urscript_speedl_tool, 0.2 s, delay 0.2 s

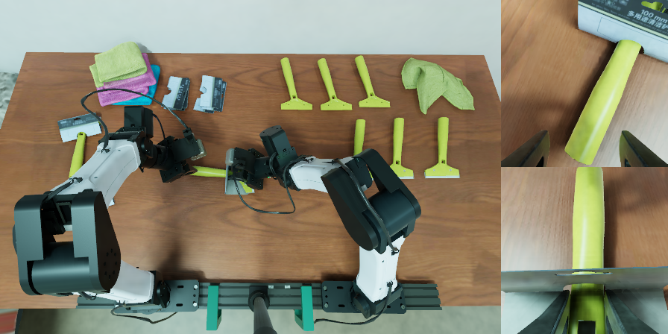R -43 773 259, -81 58 5, 7 1 100, 23. L -155 722 270, 48 85 20, 35 2 -94, 45. Camera 794, 1 94 34, 100 -1 0

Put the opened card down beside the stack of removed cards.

speedl(in_tool([0.003, 0.000, 0.003, 0.00, 0.00, 0.00]), a=5) # right
rq_move(255) # right
speedl(in_tool([-0.013, 0.064, -0.021, 0.56, 0.43, -1.47]), a=5) # left
rq_move(137) # left
